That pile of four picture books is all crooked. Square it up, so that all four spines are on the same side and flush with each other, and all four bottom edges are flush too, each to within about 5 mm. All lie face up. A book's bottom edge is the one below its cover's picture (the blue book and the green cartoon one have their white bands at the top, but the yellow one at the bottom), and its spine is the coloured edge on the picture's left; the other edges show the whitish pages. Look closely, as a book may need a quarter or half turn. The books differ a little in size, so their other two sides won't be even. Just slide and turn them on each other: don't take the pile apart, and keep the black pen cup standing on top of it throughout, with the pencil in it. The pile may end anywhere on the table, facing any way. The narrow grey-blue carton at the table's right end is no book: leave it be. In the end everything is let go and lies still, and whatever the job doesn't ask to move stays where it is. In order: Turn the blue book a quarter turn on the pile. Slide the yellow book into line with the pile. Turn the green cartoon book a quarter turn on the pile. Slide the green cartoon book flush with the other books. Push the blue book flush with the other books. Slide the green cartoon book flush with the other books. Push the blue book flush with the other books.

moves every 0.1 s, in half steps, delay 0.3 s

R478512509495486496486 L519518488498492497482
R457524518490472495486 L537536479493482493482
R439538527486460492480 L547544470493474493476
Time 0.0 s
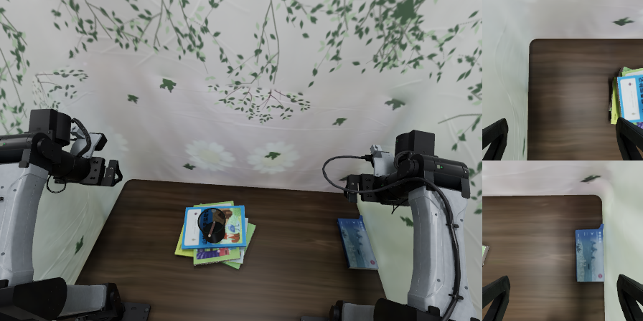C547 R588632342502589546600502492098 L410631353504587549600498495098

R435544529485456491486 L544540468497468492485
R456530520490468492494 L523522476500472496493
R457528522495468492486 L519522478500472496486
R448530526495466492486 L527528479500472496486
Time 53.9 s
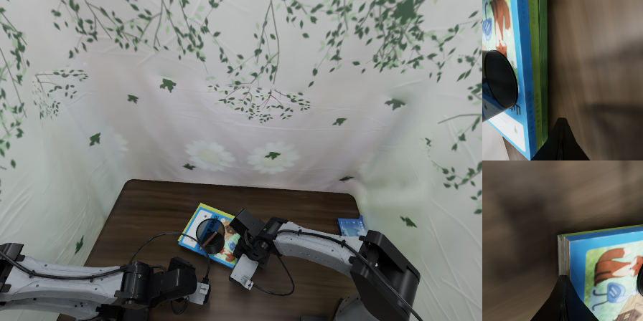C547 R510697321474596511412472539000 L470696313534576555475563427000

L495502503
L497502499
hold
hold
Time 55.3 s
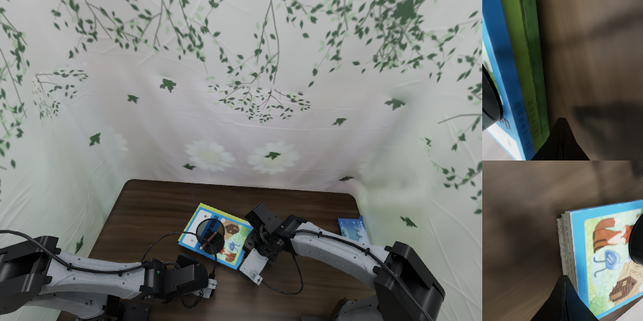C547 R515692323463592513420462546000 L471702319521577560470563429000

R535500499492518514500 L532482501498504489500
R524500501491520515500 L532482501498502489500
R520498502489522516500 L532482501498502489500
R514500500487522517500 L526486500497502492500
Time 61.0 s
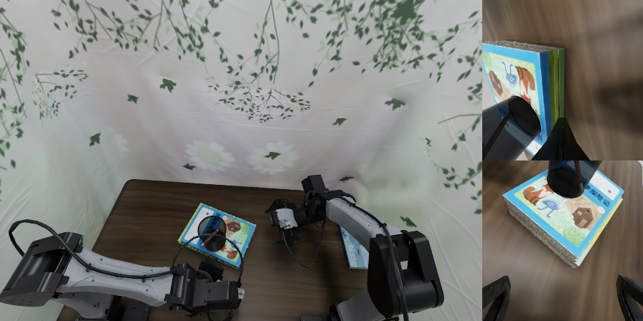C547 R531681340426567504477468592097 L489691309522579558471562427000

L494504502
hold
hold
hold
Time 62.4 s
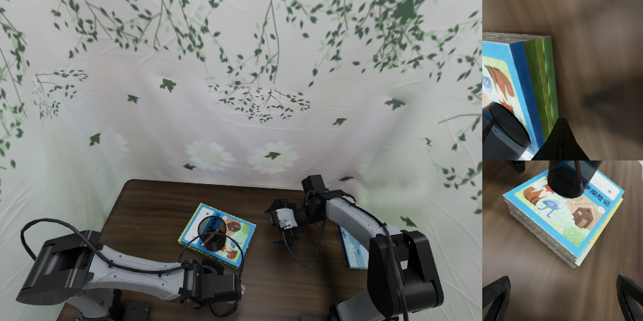C547 R531681340426567504476468592097 L487698314513581557465557426000

L524484508501502494500
L524484508500502493500
L523484509500500493500
L521484508500500493500
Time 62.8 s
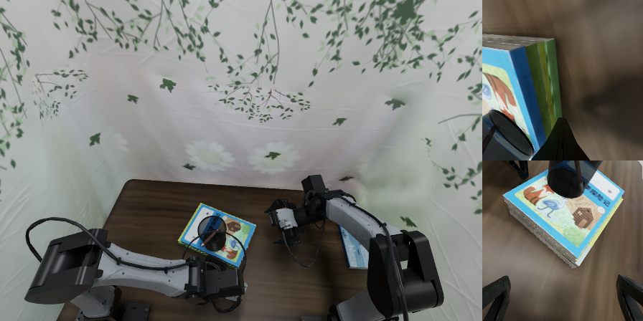C547 R531681340426567504476468592097 L488699316511582557464557426000

L519486507
L512492504
L508496505
L505500504
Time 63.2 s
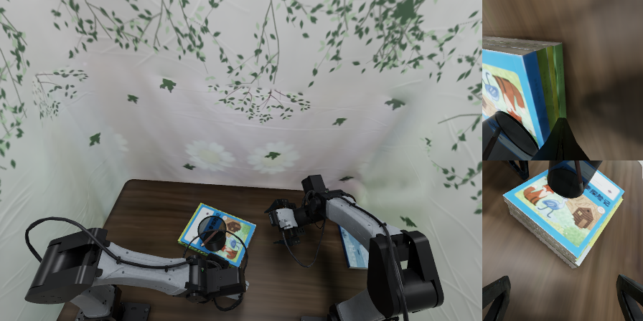C547 R531681340426567504476468592097 L490698317513581557465557426000

L504500510
L503500512
L505500516
L507498515
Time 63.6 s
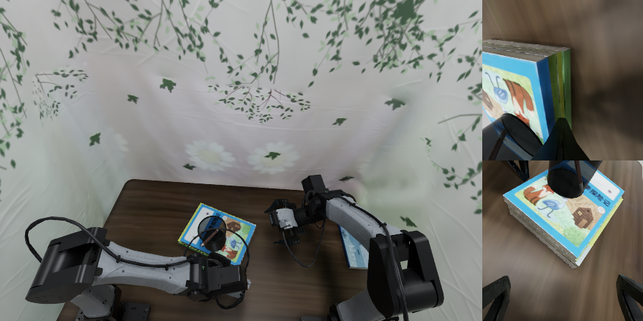C547 R531681340426567504476468592097 L491697317514581557465558426000

L505500511
L504498510
L503498508
L502496506
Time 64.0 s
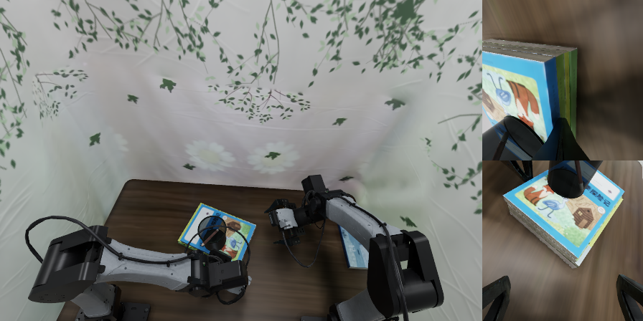C547 R531681340426567504476468592097 L492697319514582556465557426000

L502496506
L502496506
L502496506
L499498506
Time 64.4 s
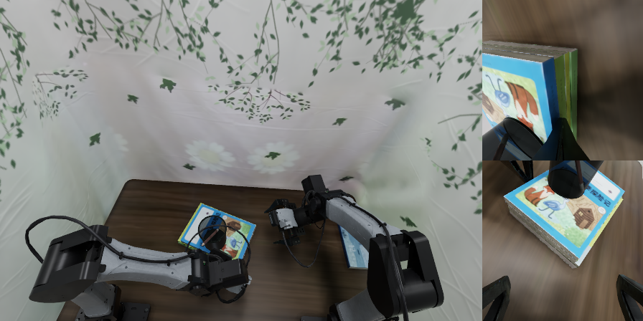C547 R531681340426567504476468592097 L492697320514582556464557426000

L499498506
L498498504
hold
hold
hold
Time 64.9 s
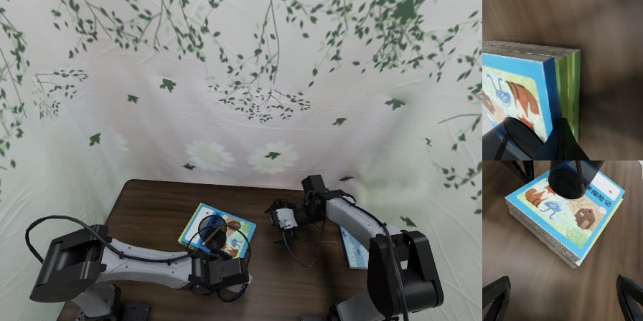C547 R531681340426567504476468592097 L492697320514582556465557426000

hold
hold
hold
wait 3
L498488485502504503500
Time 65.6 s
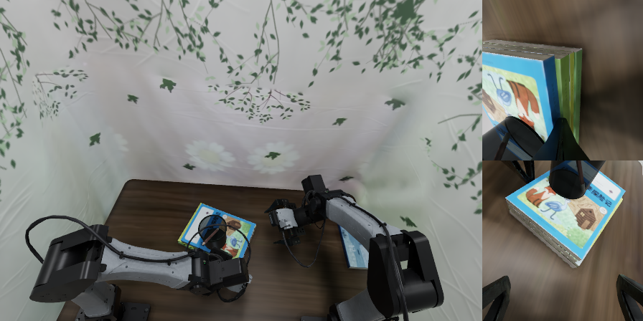C547 R531681340426567504476468592097 L492697320514581556465557426000

L495476470503510505500
L468486464488508507500
L450496458471504506500
L459504465471502502500
L442522468460502504500
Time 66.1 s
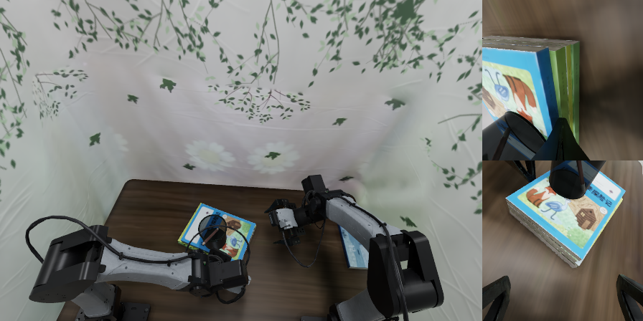C547 R531681340426567504476468592097 L490696320511581558462557427000

L419534468453504508500
L426530469457506506500
L429526467455510500500
L422524466453512497500
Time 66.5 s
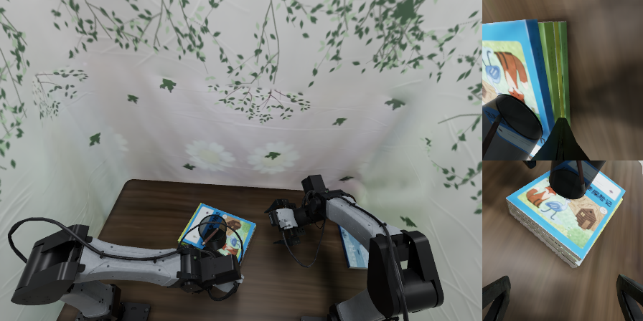C547 R531681340426567504476468592097 L483694318510586550463549421000

L422522466455512495500
L425516467457516487500
L426514469456518483500
L433512469461520482500
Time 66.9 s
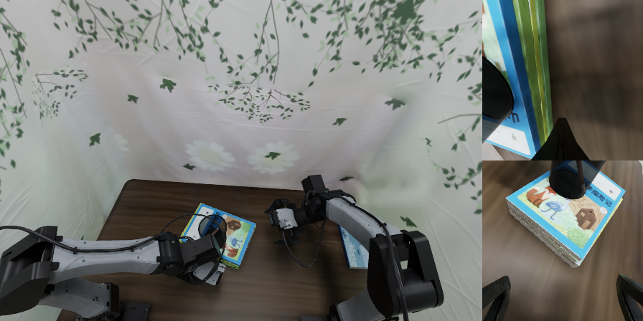C547 R531681340426567504476468592097 L470696320509593536465537414000

L442506472463524476500
L441504478464526469500
L455500477468526468500
L470492483473530458524
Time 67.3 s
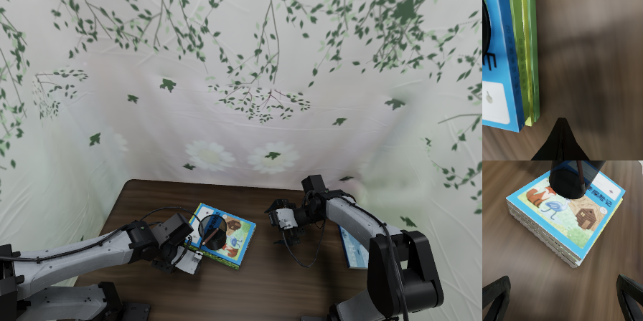C547 R531681340426567504476468592097 L456695323515596524470527409000

L479484492479530447524
L495470503488528439540
L517456513499530434528
L539438520513526430539
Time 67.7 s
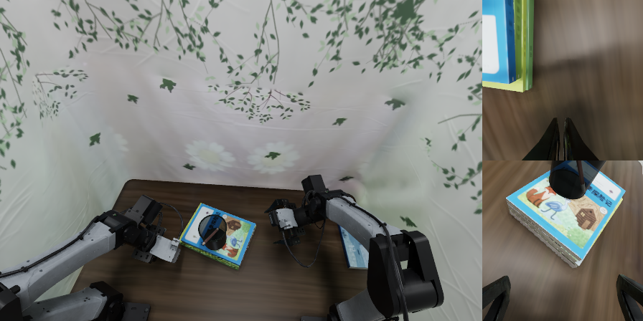C547 R531681340426567504476468592097 L443694326526596513473520406015

L546432521520520431526
L558430518525514435535
L564428519526510436524
L555440508520508449511
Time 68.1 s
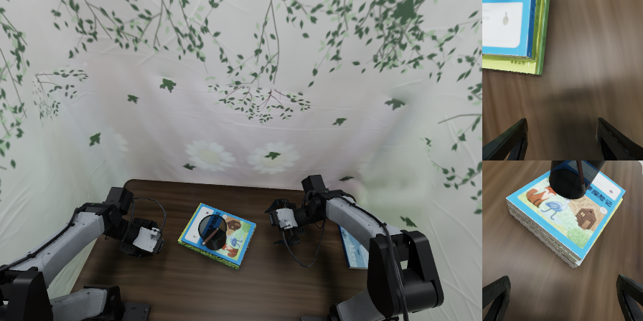C547 R531681340426567504476468592097 L438691331547588510474525407068

L544460491507508462500
L534476483502508473500
L530482484500506477500
L527486483499506479500
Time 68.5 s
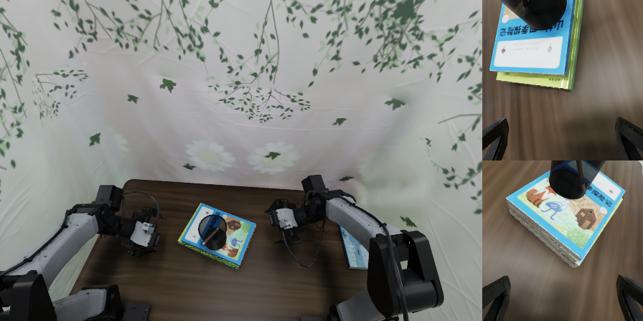C547 R531681340426567504476468592097 L442683335564575519479541411097

L524488482497506481500
L521492484497506483500
L518492487497504488500
L512494490497504492500
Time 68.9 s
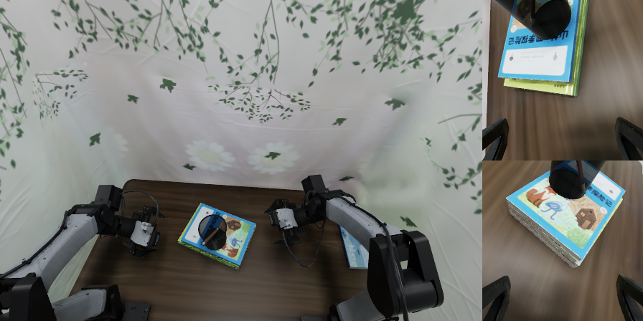C547 R531681340426567504476468592097 L444682335567572520480543412097

L507496493
L505500497
hold
hold
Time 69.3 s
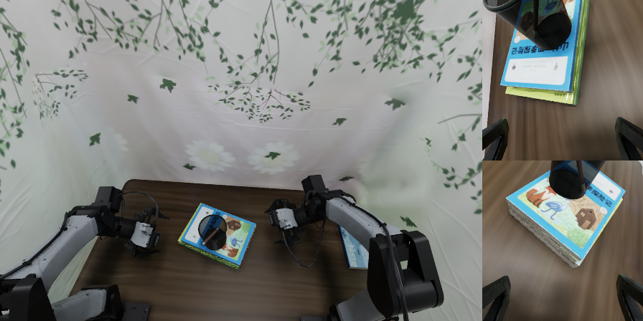C547 R531681340426567504476468592097 L446681334571568519481544412097

hold
hold
hold
hold
hold
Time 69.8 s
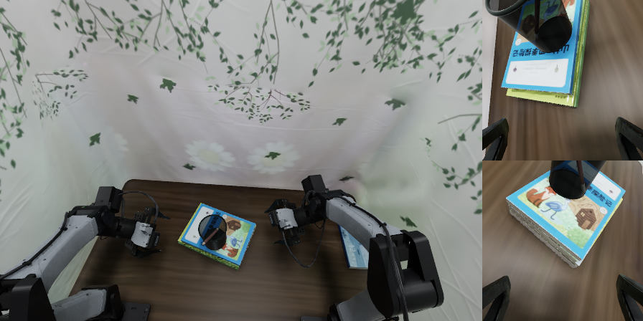C547 R531681340426567504476468592097 L446680334572567518481544412097

hold
hold
hold
hold
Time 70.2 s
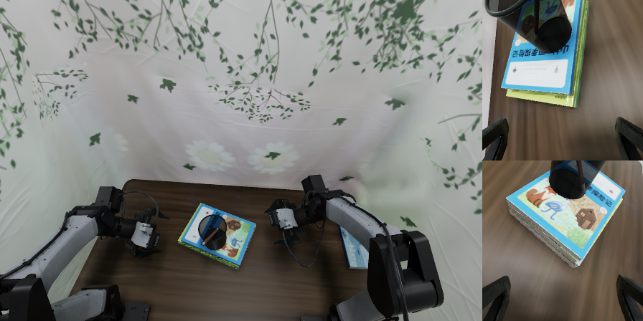C547 R531681340426567504476468592097 L446680334572567518481544412097

hold
hold
hold
hold
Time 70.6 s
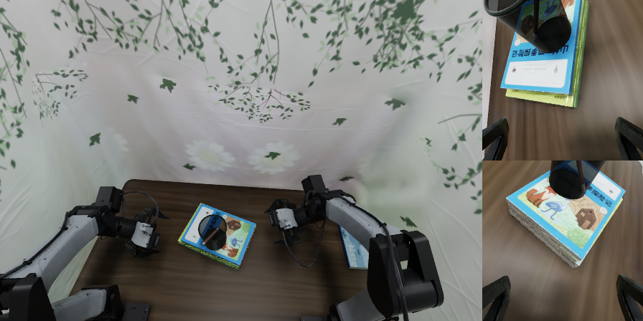C547 R531681340426567504476468592097 L446680334572567518481544412097

done
